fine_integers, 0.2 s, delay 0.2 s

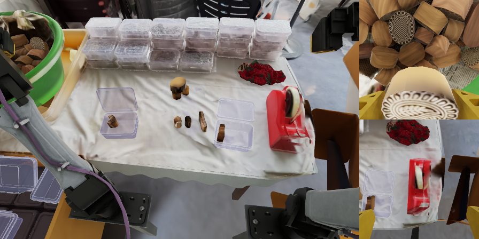R 284 -270 304, 48 1 -88, 1 -100 -1, 93. L 294 569 257, 20 28 -94, 40 -90 -19, 62. Camera -83 7 548, 57 11 -82, 11 -99 -5
28406,-27037,30412,-30373,-73,-7772,9300,29358,56904,25733,-28182,-5589,-3711,6216

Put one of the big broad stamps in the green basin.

28403,-27036,30414,-30373,-74,-7772,9300,30436,59410,23516,-28286,-5412,-3989,2168
